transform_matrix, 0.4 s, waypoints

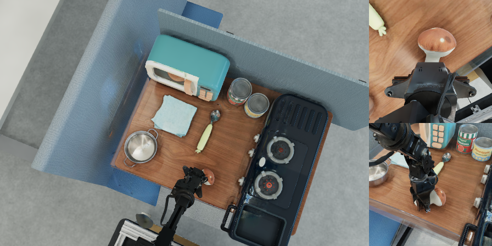R 236 3 19, 0 0 -100, -60 -80 0, 22. Camera 197 12 1129, 17 8 -98, 41 -91 0
matrix: 0.802 -0.598 -0.002 0.236 -0.598 -0.802 -0.003 0.003 0.001 0.004 -1.000 0.019; gripper: 0.022

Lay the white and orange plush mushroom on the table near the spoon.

matrix: 0.801 -0.598 0.002 0.236 -0.598 -0.801 -0.003 0.003 0.004 0.001 -1.000 0.020; gripper: 0.035
